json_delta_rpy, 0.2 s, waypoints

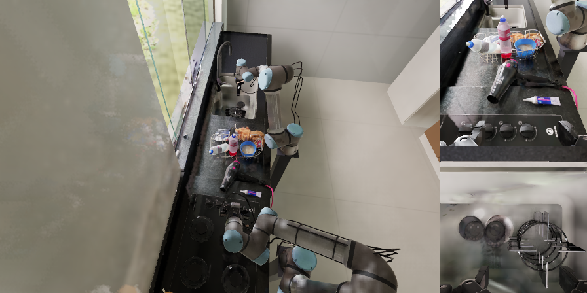R 431 -910 317, 0 0 -100, 0 100 0, 87. L 360 218 529, 0 -71 -71, -100 0 0, 88. Camera 383 614 1640, 8 -57 -82, -99 -14 0

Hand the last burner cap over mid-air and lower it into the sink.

{"done": true}
